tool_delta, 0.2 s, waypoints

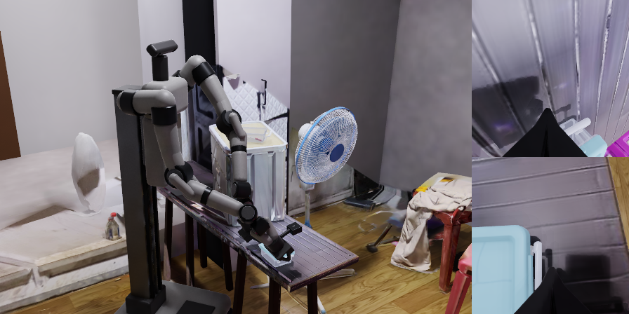R 191 950 1513, 50 80 32, 47 6 -88, 0. L 101 972 1662, 49 86 11, 79 -49 36, 0. Camera 993, 0 34 94, 100 0 0

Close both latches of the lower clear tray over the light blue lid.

R489490504496498502500 L490501494499499499501
